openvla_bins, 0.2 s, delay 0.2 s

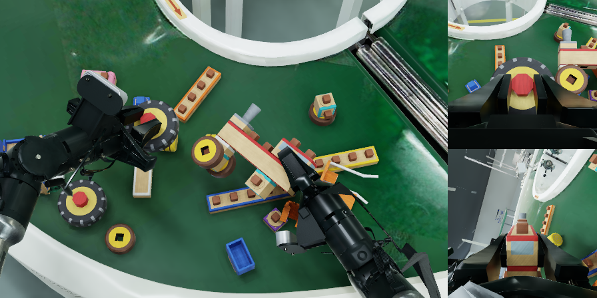R 101 12 944, -49 -74 46, 36 31 88, 31. L -118 -46 922, 56 -29 78, 76 55 -34, 24. Camera 1019, 0 -43 -90

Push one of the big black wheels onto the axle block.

128 128 128 128 128 128 0 157 139 114 129 147 147 0
